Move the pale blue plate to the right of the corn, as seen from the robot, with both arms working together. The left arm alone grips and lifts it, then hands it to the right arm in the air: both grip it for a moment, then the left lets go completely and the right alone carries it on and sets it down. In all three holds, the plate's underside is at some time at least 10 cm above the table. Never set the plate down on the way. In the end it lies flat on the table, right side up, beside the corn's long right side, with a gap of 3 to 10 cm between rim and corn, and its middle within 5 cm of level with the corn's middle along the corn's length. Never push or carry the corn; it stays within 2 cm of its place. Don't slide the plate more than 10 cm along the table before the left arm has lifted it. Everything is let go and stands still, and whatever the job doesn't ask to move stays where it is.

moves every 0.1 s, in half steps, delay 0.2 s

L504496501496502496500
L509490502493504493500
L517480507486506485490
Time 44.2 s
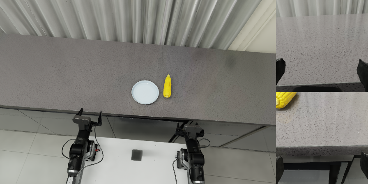C561 R574725325506542591600499494097 L441715340510519598599508488098

L526466513482510478490
L538452520477510474487
L546450527473512470491
L553452536468510469487
L559454542467508468490
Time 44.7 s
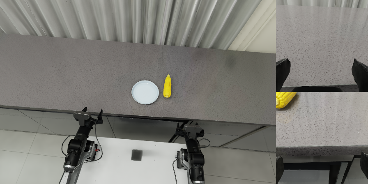C561 R574725325506542591600499494097 L445712342517532593598497483082

L571460547463506470485
L580466552461504471489
L594476557462500477485
L603484562462496480489
L611494561465494482484
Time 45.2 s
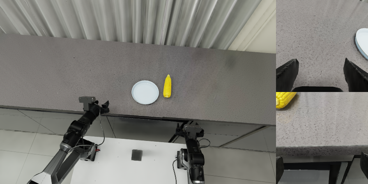C561 R574725325506542591600499494097 L459707351531552580594472482058

L615502557468494485489
L606510543474494490489
L594510533478492494493
L569504521487494497494
L549498514491494498500
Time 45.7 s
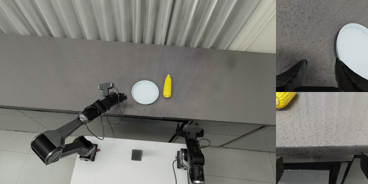C561 R574725325506542591600499494097 L482712363534569564592460494035

L522486509
L504478504
L496474502
L494472500506498500500
L494472500507498501500
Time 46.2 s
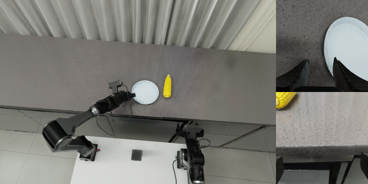C561 R574725325506542591600499494097 L491715365534573559591459499031

L492472501507498501500
L492476501
L494482500
L497488500
L500494500
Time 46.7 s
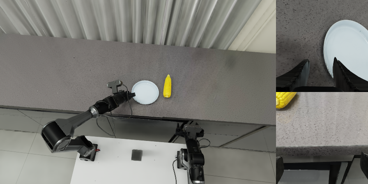C561 R574725325506542591600499494097 L490713365533572561591459499031

hold
hold
hold
L511520518
L519536533
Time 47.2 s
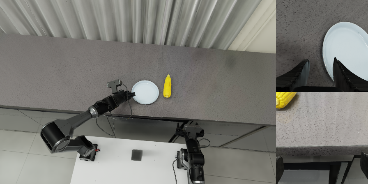C561 R574725325506542591600499494097 L490712365533572562591459499031

L522544541499502499500
L521536537
L517528532
L516524527
L513520525
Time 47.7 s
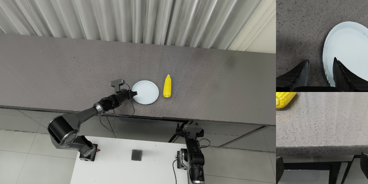C561 R574725325506542591600499494097 L493719370532573561592460499031

L511516521
L509514516
L508512515
L507512517
L507510517
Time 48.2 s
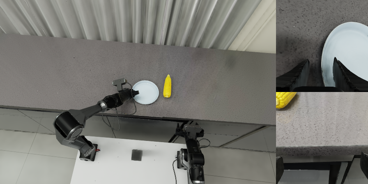C561 R574725325506542591600499494097 L496723374533573561592460498031

L505508512
L502504510
L500500506
L500500506
L499498504
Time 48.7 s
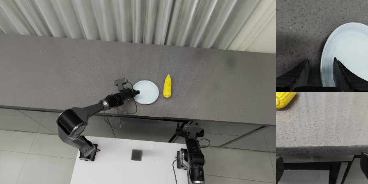C561 R574725325506542591600499494097 L497725376533572561592460498031

L499498504
hold
L501500501500500500469
L500500500500500500469
L500500500500500500485
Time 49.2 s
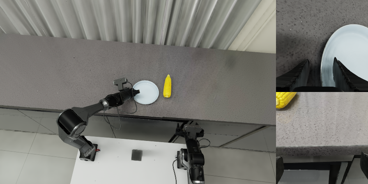C561 R574725325506542591600499494097 L497725376533572561591460498023

hold
hold
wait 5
R496484502499500504500 L500488500
R492468503495498509500 L500478500
R485438511491498516488 L500446500
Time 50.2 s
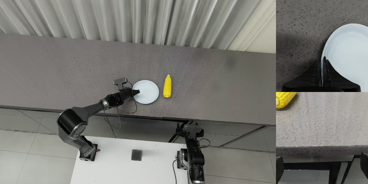C561 R574725325505542591600500494097 L497725376533572561591460498003

R478410518490498520488 L500416500
R472390531486498525483 L501384499
R466382542483498531488 L505370497
R458382554481498531483 L514376494
R454386561478498531488 L519388490
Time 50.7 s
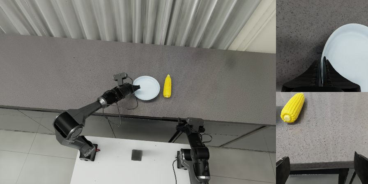C561 R570711329498550587599511495078 L497711377532572561592460499003

R446396570476502530483 L523418489500500500498
R446404575476504527488 L525440490
R441416581476506524484 L518466495
R437424583477506520488 L510486498
R434440575480506520487 L504496501
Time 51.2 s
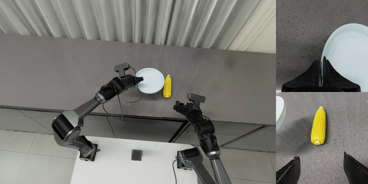C561 R560689343486562577595531492050 L501693376532573561591459500003

R442452566481508515492 L504496501
R456464547488506511493 L504496501
R469468532492504506495 L504494501
R488474511 L504494501
R501476499 L503496500
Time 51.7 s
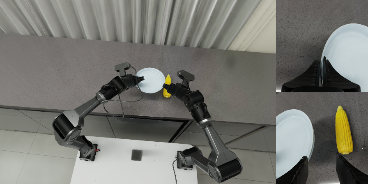C561 R545682359480572566590541483032 L501692376532573560592460500003

R506476490
R508476488506502500500
R509476490506502500500
R509476490507502498500
R509476490507500498500
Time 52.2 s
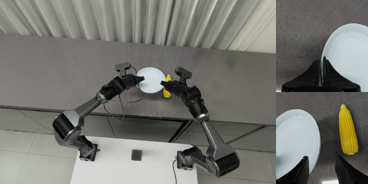C561 R543682361480574564589541481031 L502692376532573561592460499003

R507482493
R504488496
R501496499
hold
hold
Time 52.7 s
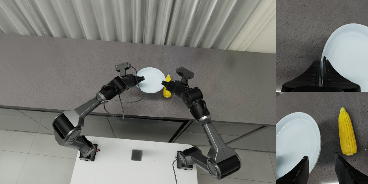C561 R544679360480572566589541482031 L502692376532573561592460499003

hold
R493516520
R488528538498500496500
R484536548
R485530541
R486526533
R489522528
R490524526
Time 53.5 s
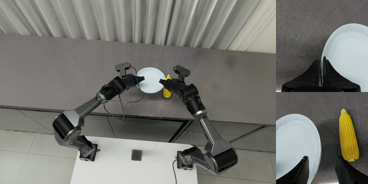C561 R543684365482574565591538482031 L502692376532573561592460499003

R494524522
R495524517
R497522516
R498522517
R498522517
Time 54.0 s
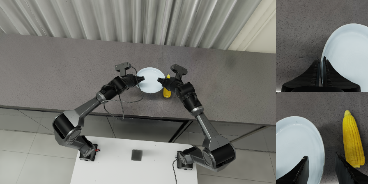C561 R541687369481573566591539483031 L502692376532573561592460499003

R501520514
R501516508
R500512506
R502508504
R502508504
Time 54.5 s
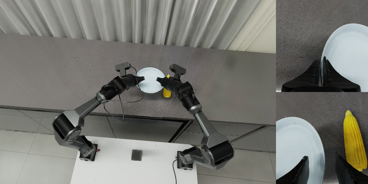C561 R541689371481573566591539483031 L502692376532573561592460499003

R502508504
R502508504
R501506501500502500469
R501504501500502500469
R501502501500502500485
hold
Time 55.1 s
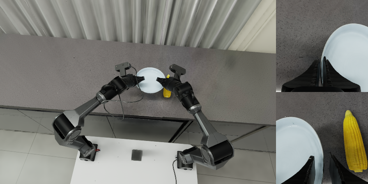C561 R541690372482573566590539482009 L502692376532573561592460499003

hold
hold
hold
hold
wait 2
L500500500499500499528
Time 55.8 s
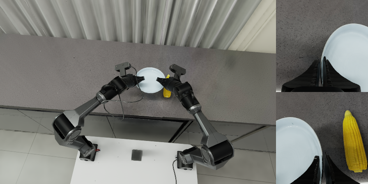C561 R541690372482573566590539482003 L502692376532572561592460499003

L500500500500500500528
L500500500500500500518
R499494499
R499494499
R499494499
R499494499
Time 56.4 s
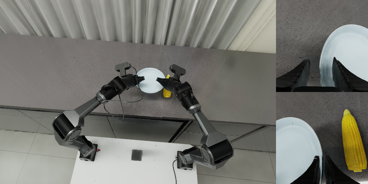C561 R541691372483574565590538480003 L502691376532572561592460499029

R499494499 L492486488
R499494499 L486470474
R499494499 L473446452500500500513
R499496499 L462430434497500500513
R517498499 L462436440496500502513
R534500501 L467452450497498503508
R567508500500504500498 L481480470496500504500
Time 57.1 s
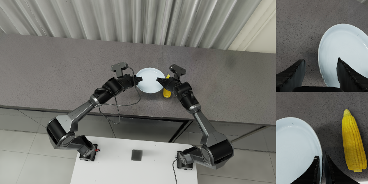C561 R541691372483574565590538481003 L498681369534571562591458498044

R588514500499508501498 L491498486496498504500
R609518500499510501498 L494506498498498506500
R622520501499510501498 L497508500498498506500
R628522501499510501498 L496508502
R628522501499508504498 L495508503
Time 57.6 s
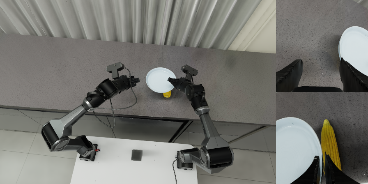C561 R559692372487573567590537477003 L496676364535571561590457498049

R623530500499508504498 L496508504
R619540498496506507498 L497506503
R612558500495506509498 L500506503
R606566501494504510498 L500506503
R594578500495504512498
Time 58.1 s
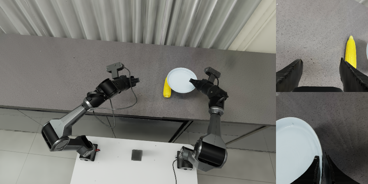C561 R588695373495572569589535471003 L495676364533572561591459499049

R584584502497504513498
R562590502500502516498
R547590504502502515498
R523574504502500515498
R507558504502500515498
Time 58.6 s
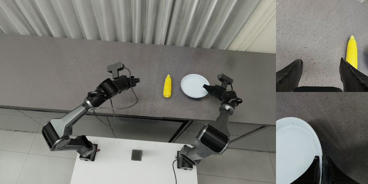C561 R610711373498574567589533467003 L495677364533572561591460499049

R492532503502500515498
R482514503504500517498
R477504501504498517498
R476502500503498518498
R474504499503498518498
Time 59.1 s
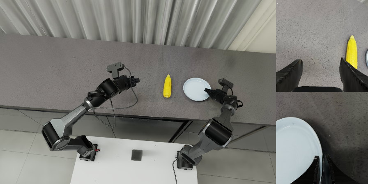C561 R615719373499574567589532467003 L495677364533572561591460499049

R473504500501500520498
R474504499501498517498
R480502498502498513498
R487502499501498508498
R493500499
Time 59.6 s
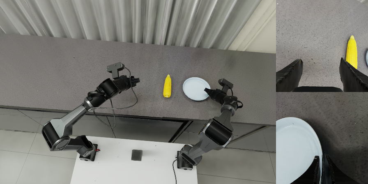C561 R614720373496573568587536467003 L495677364533572561591460499049

hold
hold
hold
hold
R500506500
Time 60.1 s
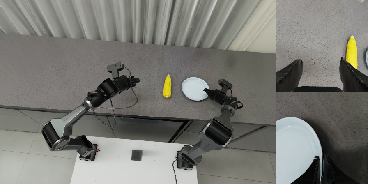C561 R613720373493573568586539467003 L495677364533572561591460499049

R500512500
R500512500
R501516501
R501518501
R501518501
R504516501
R504514501
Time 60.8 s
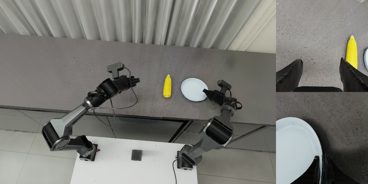C561 R612722373492573568586540468003 L495677364533572561591460499049

R504516501
R503518500
R500500500500500500498
R500500500
hold
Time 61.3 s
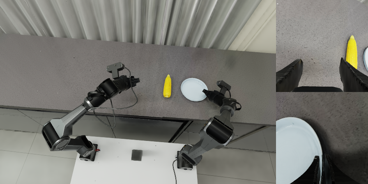C561 R612723374492572569585541468003 L495677364533572561591460499049

hold
R503502500500500497528
R503502500500500497528
R503502500500500497518
hold
hold
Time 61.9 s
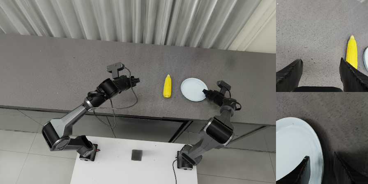C561 R612723374492572569585541468028 L495677364533572561591460499049

hold
hold
R501476474500500500506
R504450447500500500506
R506430430499500501528
R500426425499498504526
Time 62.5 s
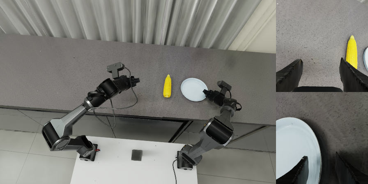C561 R613722372493572569586539467033 L495677364533572561591460499049

R496452451499498504512
R497472479
R498488496
R500492500
R500492503
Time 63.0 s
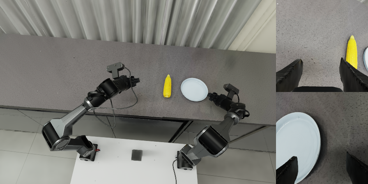C561 R613712361493573568586539468059 L495677364533572561591460499049

R500490503
R500492503
R501494501
hold
hold
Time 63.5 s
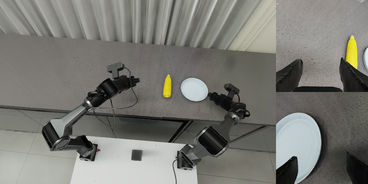C561 R613711361492572569586540468059 L495677364533572561591460499049

hold
hold
hold
hold
hold
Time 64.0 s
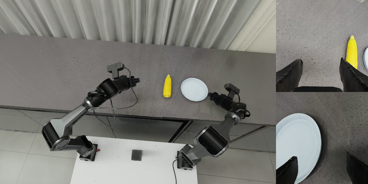C561 R614711361492572569586540468059 L495677364533572561591460499049

hold
hold
hold
hold
hold
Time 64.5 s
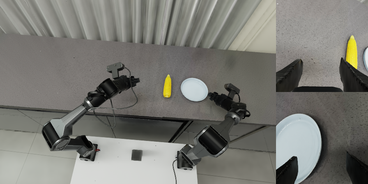C561 R614711361492572569586540467059 L495677364533572561591460499049

hold
hold
hold
hold
hold
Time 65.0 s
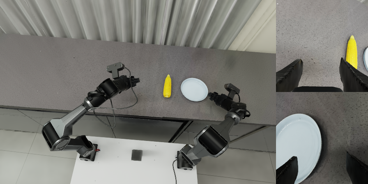C561 R614711361492572569586540467059 L495677364533572561591460499049

done
